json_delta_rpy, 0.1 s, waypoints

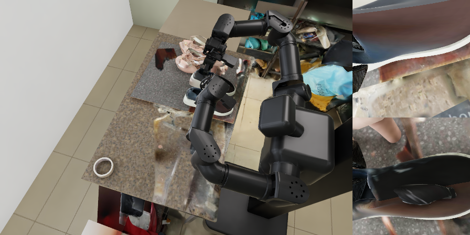R 424 -385 113, 11 -15 -98, 14 98 -13, 14. L 410 -182 119, 31 -22 -92, 28 95 -14, 22. Camera 297 515 1101, 17 -49 -86, -94 -33 0

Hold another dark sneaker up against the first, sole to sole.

{"right": {"position": {"x": 0.2, "y": 0.7, "z": -7.2}, "rotation": {"roll": 0.4, "pitch": 0.2, "yaw": -0.5}, "grip": 0.00}, "left": {"position": {"x": -0.1, "y": 0.5, "z": -7.9}, "rotation": {"roll": 0.0, "pitch": 0.6, "yaw": -0.2}, "grip": 0.00}}
